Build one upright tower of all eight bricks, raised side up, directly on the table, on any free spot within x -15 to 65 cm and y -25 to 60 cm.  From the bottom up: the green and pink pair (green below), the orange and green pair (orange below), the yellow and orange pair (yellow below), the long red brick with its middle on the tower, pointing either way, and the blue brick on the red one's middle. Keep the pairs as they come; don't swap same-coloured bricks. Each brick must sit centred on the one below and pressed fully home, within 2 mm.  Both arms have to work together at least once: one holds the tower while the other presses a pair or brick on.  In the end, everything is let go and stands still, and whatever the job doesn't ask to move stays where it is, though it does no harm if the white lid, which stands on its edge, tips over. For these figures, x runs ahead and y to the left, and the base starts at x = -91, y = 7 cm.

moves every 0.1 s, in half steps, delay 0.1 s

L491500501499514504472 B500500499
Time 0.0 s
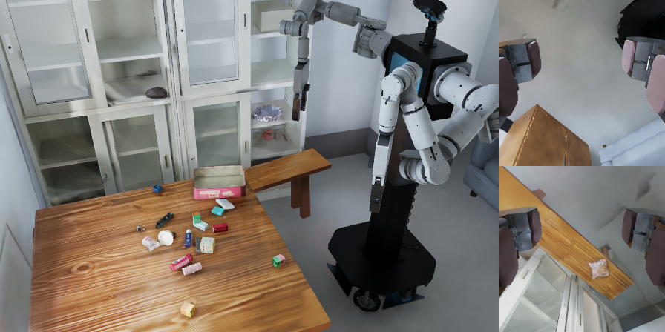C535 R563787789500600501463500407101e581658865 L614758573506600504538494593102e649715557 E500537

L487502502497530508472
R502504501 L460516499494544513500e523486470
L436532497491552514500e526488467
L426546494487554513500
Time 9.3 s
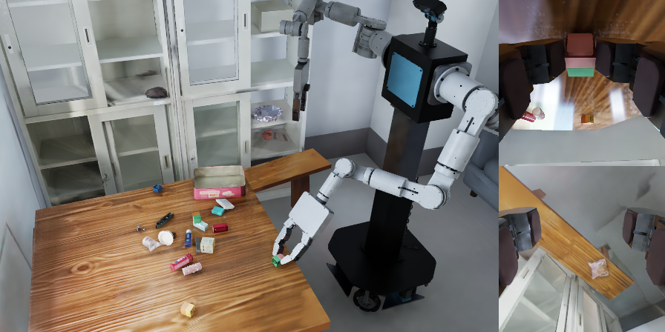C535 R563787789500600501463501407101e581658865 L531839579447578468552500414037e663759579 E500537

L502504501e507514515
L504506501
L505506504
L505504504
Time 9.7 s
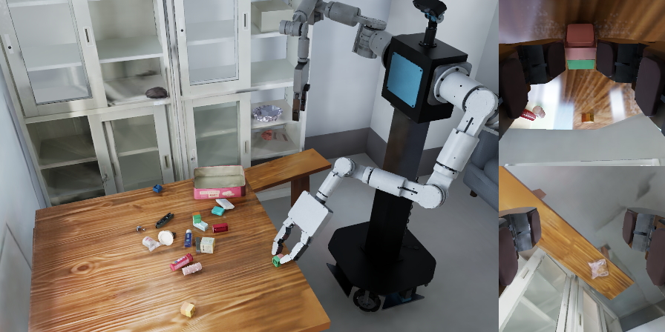C535 R563787789500600501463501407101e581658865 L531838579447578468552500414036e664760581 E500537

L503504503
L504506501
L504504501
L504504501
L504506501
L506506502
L506504502
L503504503
L503506503
L504504501
L504504501
L504506501
L506506502
L506504502
L503504503
L503504503
L504504501
L504506501
L503506503
L503504503
L504504501
L503478503
L502454505
L491436514513482511500
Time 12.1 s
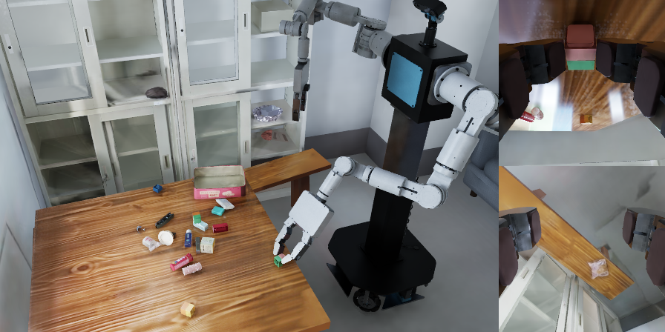C535 R563787789500600501463501407101e580658865 L532834579448579468552499414036e663760582 E500537

L487430521525464519500e496516543
L484444528533452526500e499524559
L483462530541446529500
L485476531543446530500
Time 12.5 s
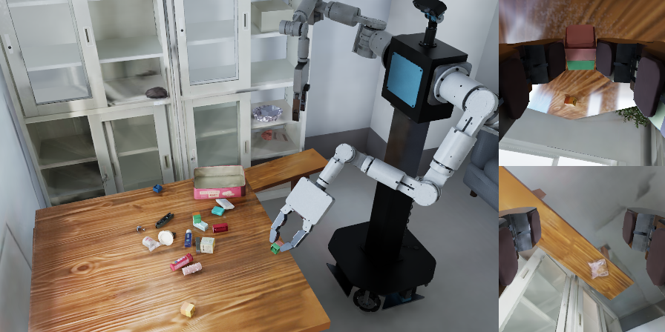C535 R563787789500600501463501407101e580658865 L528822583444576468575529440036e662763591 E500537

L483480530543444530500
L486490529541446527500
L485492531543446530500
L487500531545446528500e505510540
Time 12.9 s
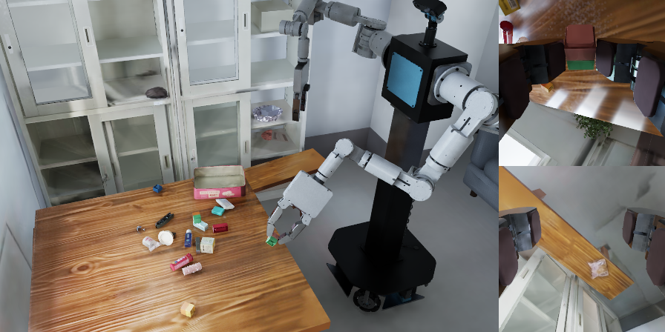C535 R563787789500600501463501407101e580658865 L524817588440573467579560489036e663767604 E500537

L485502531545448528500e503506528
L483500526543448530500
L486506529545448528500
L485514531547450529500e508506526
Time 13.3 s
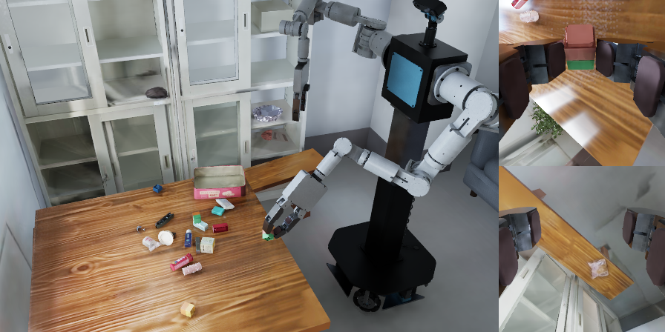C535 R563787789500600501463501407101e580658865 L520816593437570467558571541036e664769613 E500537

L485514531549450530500e507506509
L486516523545452528500
L485520525547452529500
L488530530550450528500e510506520
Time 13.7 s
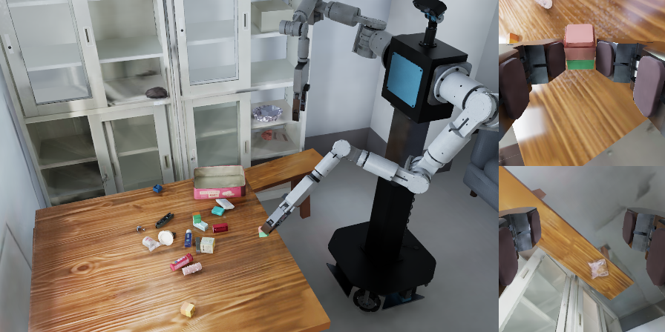C535 R563787789500600501463501407101e580658865 L516818598433567467518557580036e666770620 E500537

L488532528550452528500e505504504
L486534523548454527500
L487544525550454528500
L490554524543462523500e511506504
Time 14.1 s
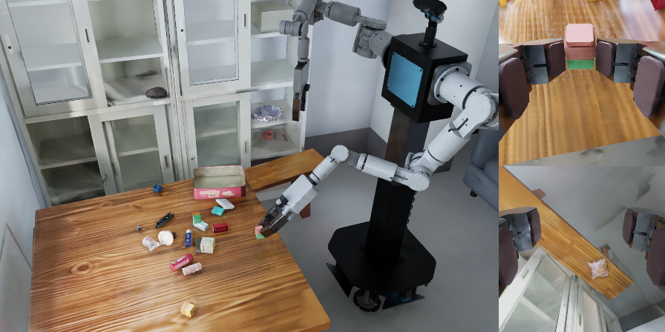C535 R563787789500600501463501407101e580658865 L512825603430563467475521594036e669772624 E500537

L495562520536468519500e505506479
L497556508518484510500
L498552506
L501532503e494498475
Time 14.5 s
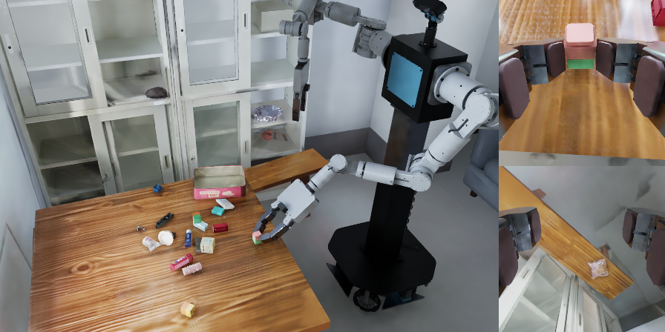C535 R563787789500600501463501407101e580658865 L511836606429562468461503592036e670772624 E500537

L502510501e493498477
L501500498
hold
L503504503
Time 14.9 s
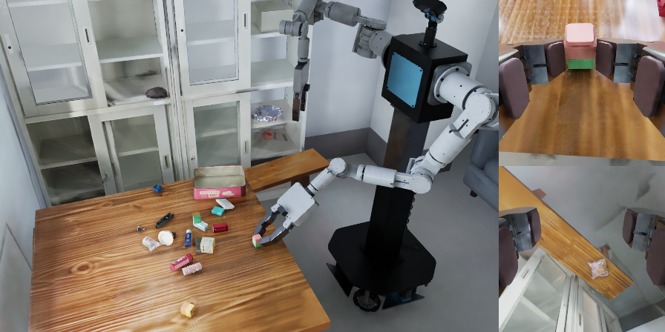C535 R563787789500600501463501407101e580658865 L511838605429562468461503592036e669772620 E500537

L503504503
hold
L502504501
L502506501
L502506501e490496469
L500506500e486494461
L499504496
L500504500
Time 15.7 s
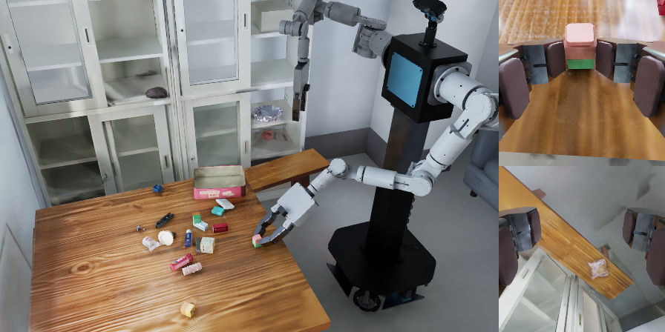C535 R563787789500600501463501407101e580658865 L511839605429562468461503592036e668772616 E500537

L502506501e489494477
L502506501e487492470
L499504497
L500500500
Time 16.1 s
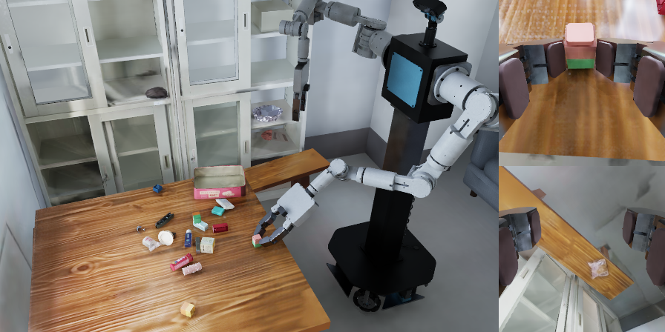C535 R562787789500600501463501407101e580658865 L511839606429562468461503592036e667771613 E500537

L500500500
hold
hold
L504500501500500500540
L508498503500500500540
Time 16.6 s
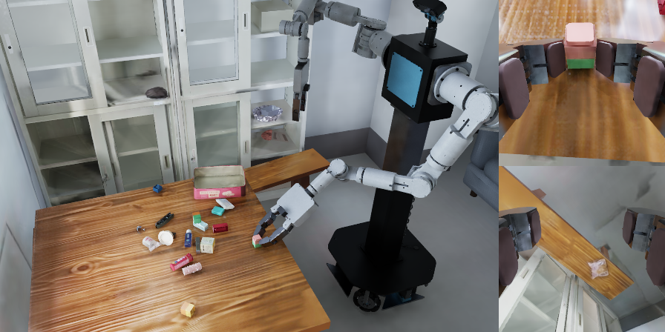C535 R562787789500600501463501407101e580658865 L511839606429562468461503592061e667771612 E500537

L513490506500500500514
L518484510e505502479
L525480513e508504475
L530474512
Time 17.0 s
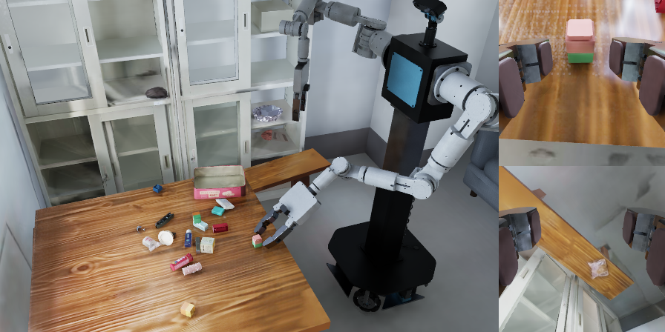C535 R563787789500600501463501407101e580658865 L515837607429563467461503592074e669772610 E500537

L527472514
L527478514
L516488508
L505500504
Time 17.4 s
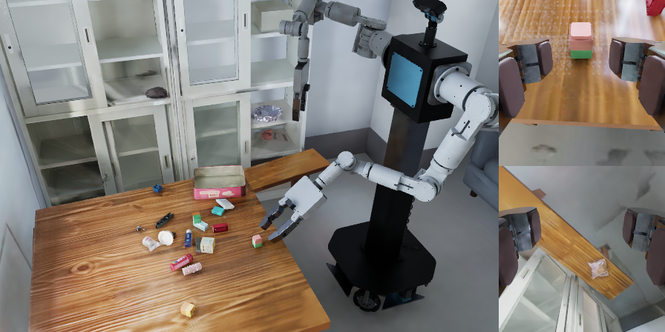C535 R563787789500600501463501407101e580658865 L519832610429562468461503592074e671773609 E500537

hold
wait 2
L502478501
L500456500
L499438502
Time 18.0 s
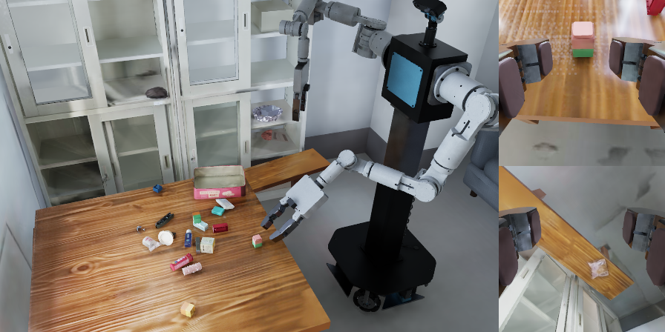C535 R563787789500600501463501407101e580658865 L520828609429562467461504592074e671773609 E500537

L497426501
L497438503
L497452501
L500476500e489492490
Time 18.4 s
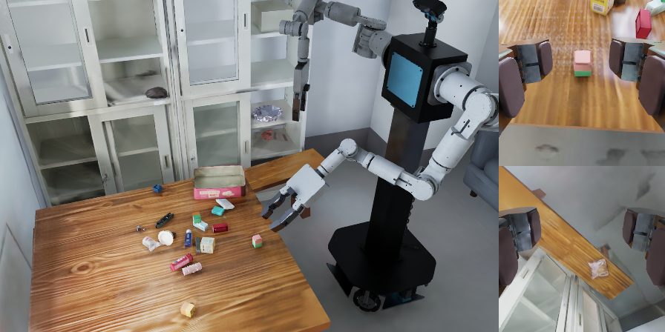C535 R563787789500600501463501407101e580658865 L520816609429562467461504592074e668772609 E500537

L499492502e494494487
hold
hold
hold
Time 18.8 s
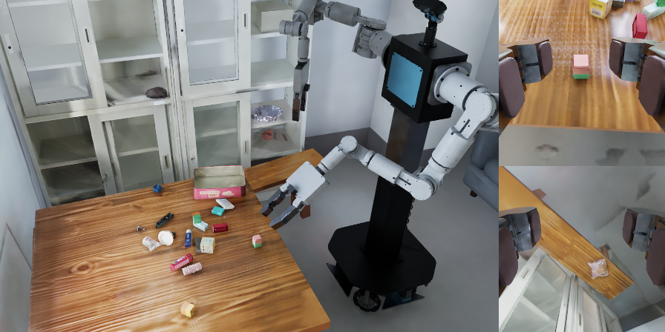C535 R562787789500600501463501407101e580658865 L520814610429562468461503592074e666771608 E500537

hold
B505501498
B510501495
B515502493
B518502492
B519503491
B519503491
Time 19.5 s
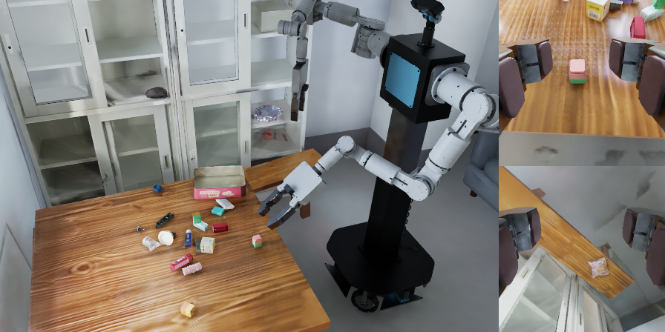C535 R560787789500600501462501408101e579658865 L515814610428562468462503592074e663771607 E500537

B519503491
B519503491
B519503491
B519503490
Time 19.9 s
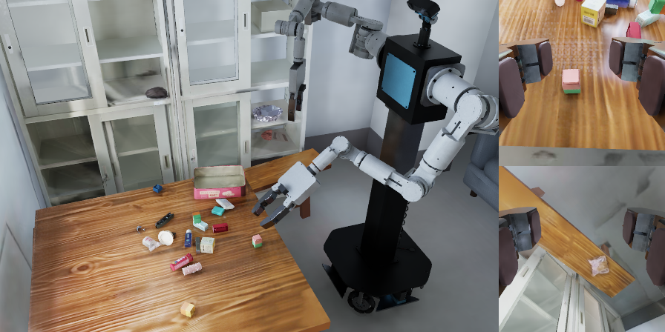C535 R557787789500600501460501408101e577658865 L509814611428562469463503593074e656771605 E500537

B519503490
B519503490
B519504490
B519504491
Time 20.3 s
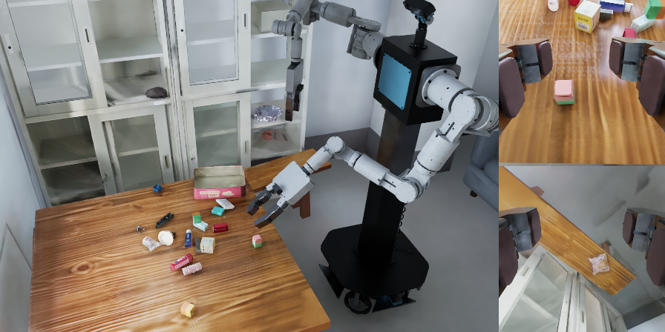C535 R553787789500600501459501409101e575658864 L503814611427562471465503594074e650771604 E500537

B519504491
B519503491
B519503490
B519503490
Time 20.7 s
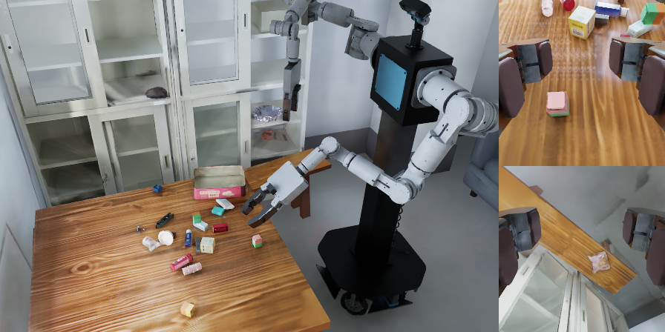C535 R550787789500600501458501409101e573658864 L497814612427562472466503594074e644771602 E500537

B519503490
B520503490
B520503491
B520504491
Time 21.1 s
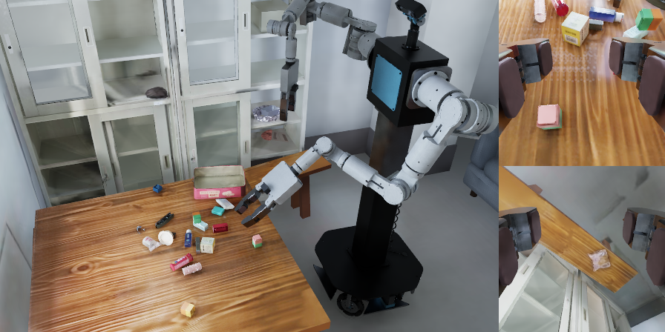C535 R547787789500600501456501410101e571658863 L491814613427562473468503595074e638771601 E500537

B519504490
B519504490
B519503490
B519503490
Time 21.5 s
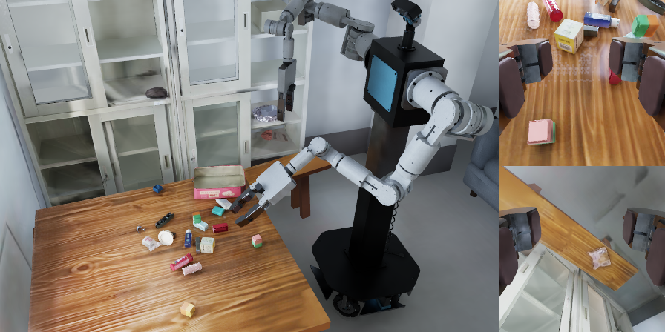C535 R544787789500600501455501411101e568658863 L485814614426562474470503595074e632771599 E500537

B519503491
B519503491
B519503491
B519503491
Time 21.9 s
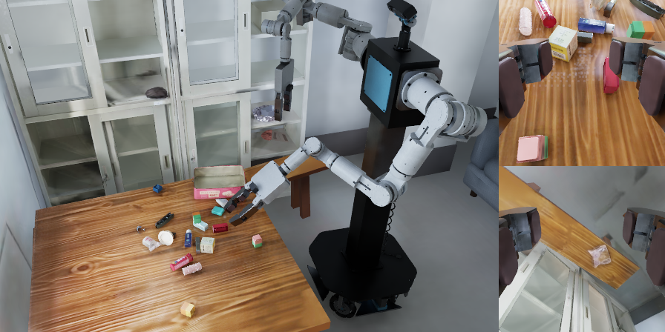C535 R540787789500600501453501412101e566658863 L479814615426562475471503596074e625771598 E500537

B519503490
B519504490
B519504490
B519504490
